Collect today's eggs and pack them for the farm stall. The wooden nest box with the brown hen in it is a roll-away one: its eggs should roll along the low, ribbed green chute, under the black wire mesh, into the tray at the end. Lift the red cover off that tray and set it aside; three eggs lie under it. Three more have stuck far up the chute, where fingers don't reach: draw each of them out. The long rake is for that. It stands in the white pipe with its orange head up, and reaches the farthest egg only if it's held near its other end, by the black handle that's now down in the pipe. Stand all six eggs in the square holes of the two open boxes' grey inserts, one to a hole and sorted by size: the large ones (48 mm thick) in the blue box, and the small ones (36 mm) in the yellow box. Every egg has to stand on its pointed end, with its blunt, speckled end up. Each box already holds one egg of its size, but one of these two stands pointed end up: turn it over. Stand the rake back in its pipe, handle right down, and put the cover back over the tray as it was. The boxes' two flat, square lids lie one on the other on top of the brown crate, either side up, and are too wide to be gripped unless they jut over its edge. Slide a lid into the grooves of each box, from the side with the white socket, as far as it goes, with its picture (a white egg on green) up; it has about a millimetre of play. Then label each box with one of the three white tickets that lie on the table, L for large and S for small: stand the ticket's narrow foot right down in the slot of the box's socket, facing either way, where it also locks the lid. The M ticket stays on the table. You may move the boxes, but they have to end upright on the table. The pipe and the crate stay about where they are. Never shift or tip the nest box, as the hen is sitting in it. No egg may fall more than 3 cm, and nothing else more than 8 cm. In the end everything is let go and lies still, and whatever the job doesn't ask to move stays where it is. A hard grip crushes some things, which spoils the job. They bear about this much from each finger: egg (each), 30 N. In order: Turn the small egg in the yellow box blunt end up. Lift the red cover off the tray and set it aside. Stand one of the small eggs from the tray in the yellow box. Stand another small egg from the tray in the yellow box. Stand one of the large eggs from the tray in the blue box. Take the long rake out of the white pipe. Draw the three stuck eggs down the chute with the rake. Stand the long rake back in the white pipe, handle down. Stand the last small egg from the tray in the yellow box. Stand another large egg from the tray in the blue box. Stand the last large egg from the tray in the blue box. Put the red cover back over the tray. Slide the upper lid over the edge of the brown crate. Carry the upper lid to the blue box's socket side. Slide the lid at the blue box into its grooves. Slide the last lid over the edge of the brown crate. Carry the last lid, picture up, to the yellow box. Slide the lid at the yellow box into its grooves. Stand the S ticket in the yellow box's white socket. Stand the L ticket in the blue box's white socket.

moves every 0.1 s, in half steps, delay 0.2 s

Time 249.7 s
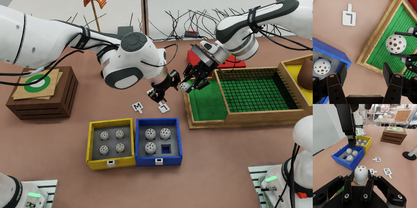C553 R529675399430557456449503586049e645568359 L518661387537589525571455553063e396560322

R481468485490494524500 L521486522507508496500
R492470490495496513500 L512490509506506500500
R499474489499496506500 L505492505506504500500
R501476488 L503492505504504501500
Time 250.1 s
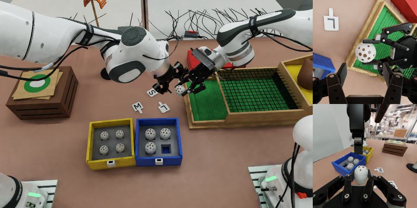C553 R525674397424542451446501584049e652578368 L521660392541587526571451551063e397562326

R502478486 L503492503
R505484489 L503494503
R508492492 L501496502
R508500494
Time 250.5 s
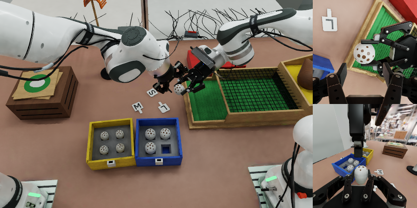C553 R524671396424540450445500583049e653578368 L522659393542587527572450549063e397562326

R507504496
R504506493
R504506493
R503504495
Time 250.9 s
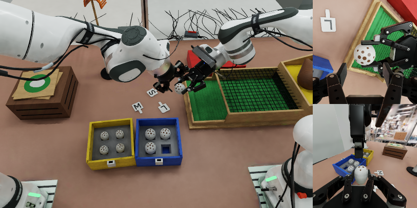C553 R525671396423540449445500583049e654578367 L522659393542587527572450548063e397562326

R502504499
hold
hold
hold
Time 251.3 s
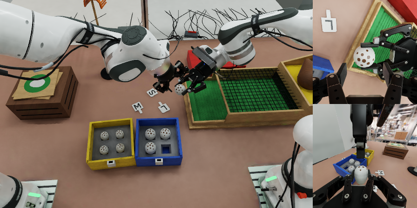C553 R525671396424540449445500583049e653578367 L522659393541587527572451548063e397562326

hold
hold
hold
hold
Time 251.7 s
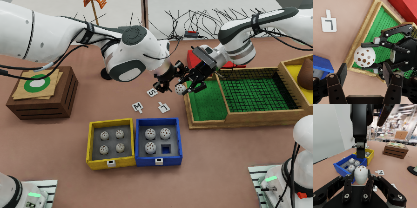C553 R525671396424541449445500583049e653577367 L522659393541587527572451548063e397563326

L502506500
L505512503502500499500
L513528507
L519540513503498495500
L529550516502496492500
L537556518500496492500
L538552514500496494500
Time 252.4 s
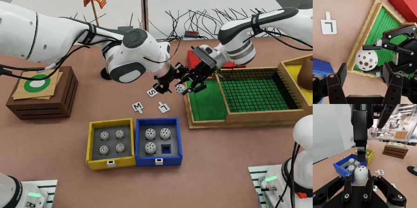C553 R525671396424541450445500583049e653577367 L523665395542586528573450546063e399565329

L538544514500496494500
L532530512501496494500
L527518509501496494500
L521508507501496496500
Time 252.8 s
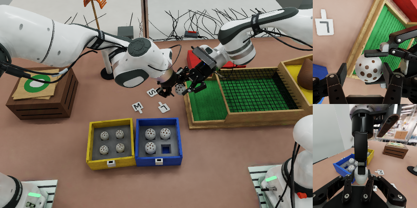C553 R525671396424541450445500583049e653577367 L526672397542586527573450547063e403569332

L515502504
L512498503
L510498501
L508498500
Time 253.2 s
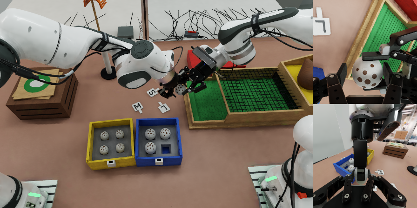C553 R525671396424541450445500583049e653577367 L528673397543586527572449547063e404571334

L506498500
L506498500
L504498499
hold
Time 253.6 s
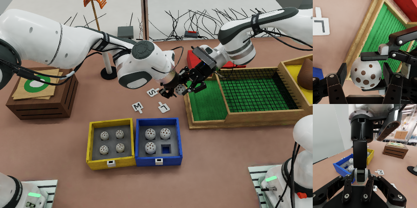C553 R525671396424541450445500583049e653577367 L529673397543586528571449547063e405571334

hold
hold
hold
L498498500500500500486
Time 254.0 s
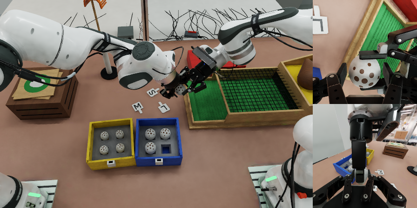C553 R525671396424541450445500583049e653577367 L529673398543585528571448548063e406572333

L499500498500500500486
L499500498500500500486
hold
hold
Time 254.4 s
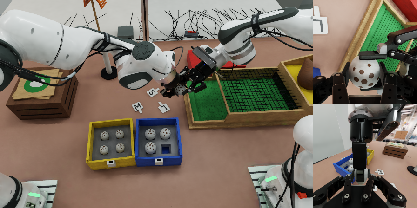C553 R525671396424541450445500583049e653577367 L529673398543585529571448548049e406572333

hold
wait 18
R500498500500500500514
R500498502500500500514
R500498502500500500513
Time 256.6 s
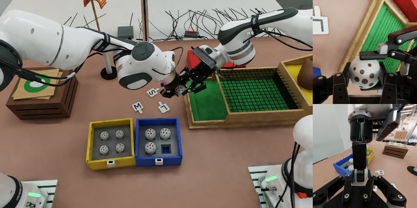C553 R525672396424541449445500583049e653577367 L529674397543585529571448548049e406572333

L496502501
R505500503 L493502502
R508500502 L493502502
R508500502 L493502502
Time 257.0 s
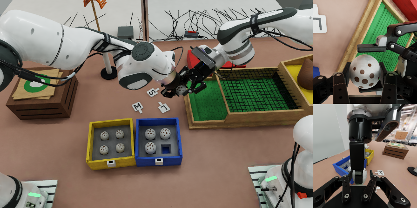C553 R524671396424541449444500583063e653577367 L529673397544585528570447547049e406571333

R508500502 L493502502
R506500500 L493502502
R504500499 L495500503
R503500497 L495500503
R501500494 L497498503
R501500494
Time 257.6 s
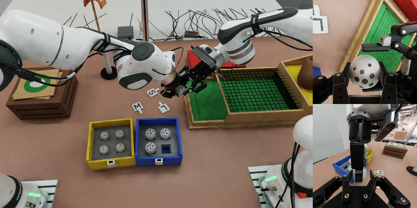C553 R525671396424541450445500584063e653577367 L529673397544585528571448548049e406571333

R501500494
R501500494
R510496501 L495492497
R519492507 L489482493
R542486529501502496500 L480468474498500501500
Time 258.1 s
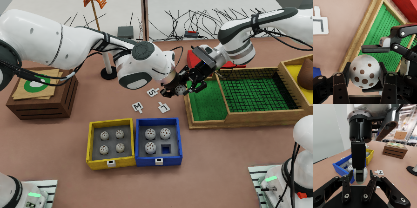C553 R525671396424540450445500584063e654577367 L528673398543585529571448548049e405570333

R561480551502504490500 L468456457495498505500
R583484585508508477482 L459466419488494514500
R599490612513510464482 L452480389482490520500
R608502633519514449484 L451510353474486528500
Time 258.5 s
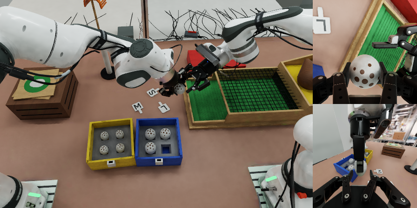C553 R533669404422541453449502586053e655576364 L525668392539588527572452550049e402567328

R611510646522518439500 L453532331469482531500
R610512650523520434500 L457548322466478535500
R607512653524520432500 L464554319466478535500
R605510655522520431500 L470552333467478533500
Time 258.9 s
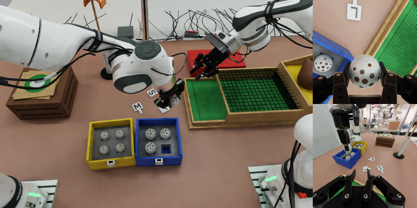C553 R547671423428559463458506591045e653572362 L517672372523596519574471561049e401562322

R604506657521520433500 L478546346468480529500
R604504659521522435500 L487534383474484522500
R605504661522522438500 L496528410480488515500
R607502662520522437500 L508518446484492506500
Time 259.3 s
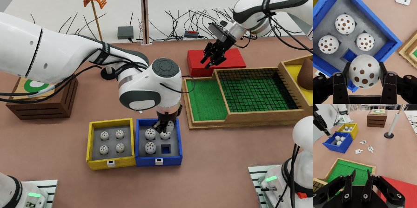C553 R563674445448583478472508596045e645570362 L511679348503600506570493571049e404561317

R605502663520524439500 L515514467487496501500
R594502658518522445500 L520510480490498499500
R583506651517520451500 L521510483490498498500
R563508624514516460500 L523510483490498498500
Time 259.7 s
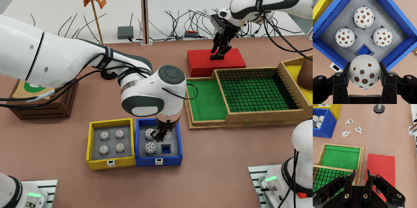C553 R582675469477597493487504599045e638574367 L509680344499600504568498573049e405561316

R546508601510512470500 L523510483490498498500
R526502569507508479500 L522508487492500498500
R515494545505504487500 L523506491495502497500
R509488531505502489500 L518502494
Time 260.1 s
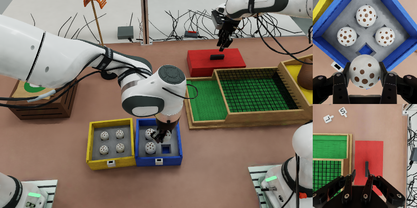C553 R588678480489599497494502600045e634579372 L509681342499600501567500574049e405562317

R507484522504500491500 L513500497
R505484520504500491500 L506498500
R506486518504500491500
R502490515504500493500
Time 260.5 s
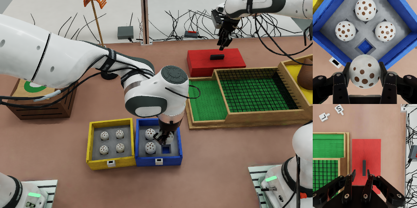C553 R589678483490600498494501600045e633581373 L512681341500600499568500574049e406563318

R501494511
R500500506
R501502502 L496500501
R502504500 L496500501
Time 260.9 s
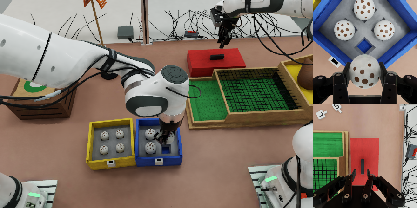C553 R589676484493600500494500600045e632581374 L512681341500600499568500573049e406563318

L496500501
L496500501
L496500501
L496500501
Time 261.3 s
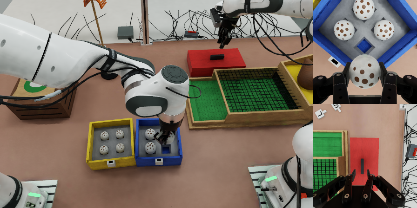C553 R589677484493600499494500600045e632581374 L512681341500600499568500573049e406563318

L496500501
R500508500 L496512501
R500518500 L496524501
R500542498 L495550503
R500564498 L495574503
R500580500 L499590504
R500590498 L501598502
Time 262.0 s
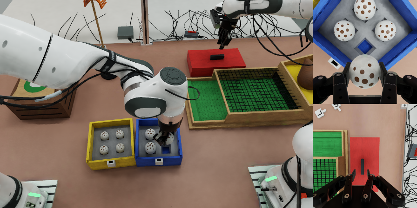C553 R589680484493600499494501600045e632583375 L511685341501600499568500573049e407564319

R499582498 L505584503
R499568498 L508564502
R497550497 L507538504506496501500
R499536496 L507518506506496501500
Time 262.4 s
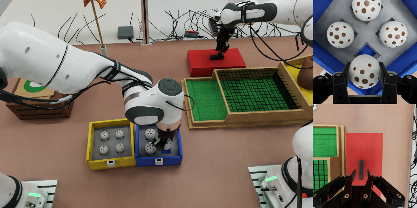C553 R589694484492600498494501600045e632587378 L511698341501600497569502572049e410567322

R499522496 L508508508506496501500
R499514496 L508508508508498502500
R499508496 L508512508508498502500
R499506496 L508518508506498501500
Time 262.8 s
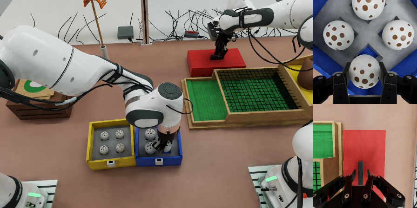C553 R589697485492600498494501600045e632589379 L511699340501600497569502573049e412569323

R499506496 L508524508506498501500
R501506496 L508528508506496501500
R501504494 L508532508506496501500
R502502492 L509532506506498501500
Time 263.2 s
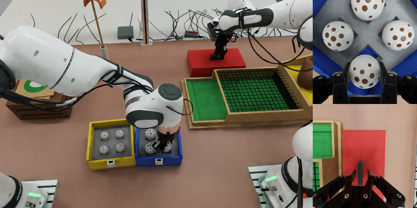C553 R589698485492600499494501600045e632590379 L510700341501600497569502573049e412569324

R503498495500500498460 L509528504
R503494495500500498460 L509522506
R503490497500500498460 L509516506506498501500
R503490497500500498474 L509512506506496501500
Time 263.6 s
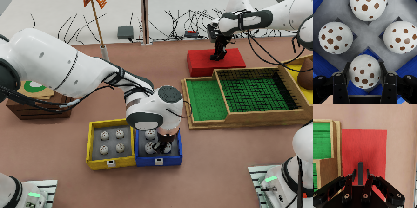C553 R589699484493600499494500600022e632589379 L510703340500600497569502572049e413570324

R502492499500500500482 L511510507506496501500
R502492499500500500482 L511510507506498501500
R500492500500500500482 L510510509506498501500
R500494500 L511510507
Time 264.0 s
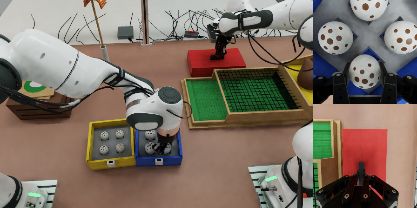C553 R589699484493600499494500600018e632589379 L510704341500600498569501573049e413571324

R498494501 L509508504
L505506503
hold
hold
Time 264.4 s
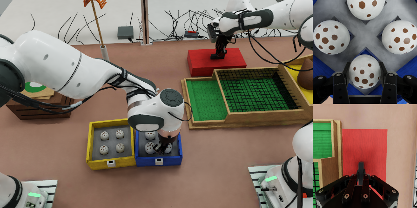C553 R589698484493600500494500600018e632588379 L512705341500600500568500573049e414572325

L498496501
L498496500
L498496500
L498496500
L498496500
L498496500
L497496497
L497498497
R500484500 L497498497
R500466502 L497498497
R500422502 L496498499
R498382501 L496498499
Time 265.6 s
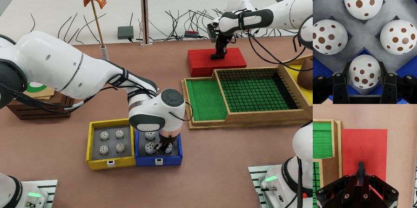C553 R590696484494600499494500600018e632586377 L512705342500600500568500573049e415572325

R491350494500506502490 L496498499500500500508
R486336484499510504490 L496498499500500500508
R470362449499530504490 L496498499500500500508
R456394421501550504490
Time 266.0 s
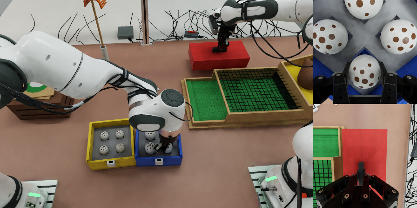C553 R588676483495600500498500600018e630579372 L512705341500600500568501573056e415572325

R436444378499574504490
R425482342500590502490
R418502322502602500490 L498496501
R418508312502606499490 L496492501
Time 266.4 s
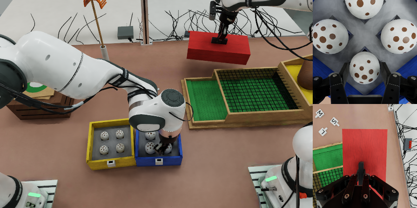C553 R579665471493600500529502596018e628569362 L512705341500600500568500573057e415572325

R421502310504608499490 L496470501
R425496316506610500490 L496452499
R427494326506608500490 L489418501
R427494335508608500490 L483392502
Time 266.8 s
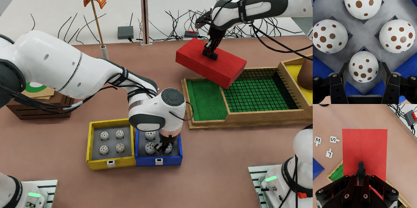C553 R562667439497600502581501559018e622557343 L512701342500600501568499573057e413570323

R440514363508592502490 L450384516498496501500
R454534391507576504490 L420390529498496501500
R478562434507550506490 L372416548499492504500
R495582470505530505490 L336440559500490506500
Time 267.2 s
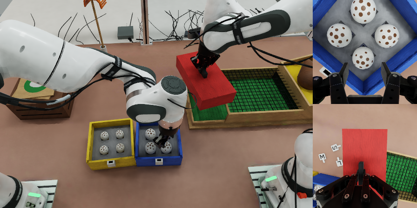C553 R552669418502600505598497519018e619552331 L509686344499600502566499575057e406563318

R504574499505514505490 L314458566500490506500
R504562516505506505490 L306464566502490507500
R496538524505502505490 L306464566502488507500
R491518527505500505490 L309462567505488505500
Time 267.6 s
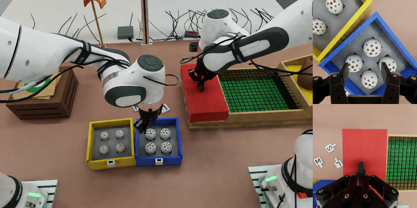C553 R553680411502600505600498506018e618552329 L485678356494600503562501579057e394555309

R489506526505498505490 L313458568505488505500
R488498524505498503490 L316458566503488503500
R488498524505498503490 L320456565503488503500
R488498524505498503490 L322458566503488503500
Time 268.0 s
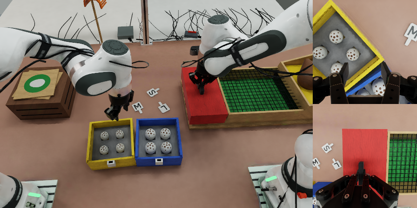C553 R553683411501600504600498505018e618552332 L456673368489599505555502583057e385550296

R491498520505498503490 L326458565503490503500
R492500516 L328460565503490503500
R493502511 L330460568503490503500
R495502505 L327460571505490503500
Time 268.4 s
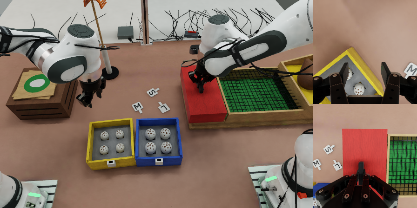C553 R553682413500600507600499506018e618552332 L428667380484599506548502587057e379548287

R495502503 L324460573507492506500
R498500501 L324460575506492508500
L326462573504492507500
L328464574504492507500
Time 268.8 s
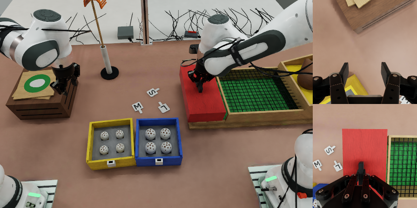C553 R552682414500600507600500506018e618553333 L401661392481598508541501591057e376548284

L328472576504486509493
L329482578505482512493
L328504576504474516493
L328528576502468517500
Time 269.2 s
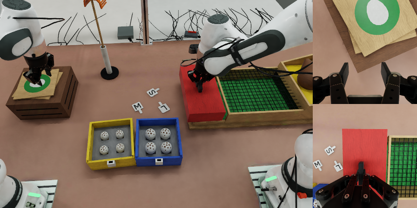C553 R552682414499600507600500506018e618553333 L372656400474596509532500595051e374548285

L329550578502460517500
L329564580502456517500
L344574578502458517500
L359580573502462515500
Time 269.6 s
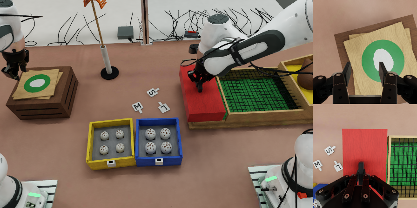C553 R552682414499600507600500506018e618553333 L345659406462592504513501599050e371548294

L401584563501474511500
L435586553500484506500
L469572542500492502500
L485558533
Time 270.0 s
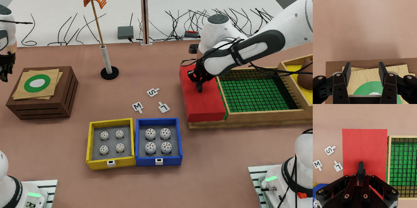C553 R552682414499600507600500506018e618553333 L326669412455589497496501600050e367550309

L493536529
L494522525
L494514525
L494512523
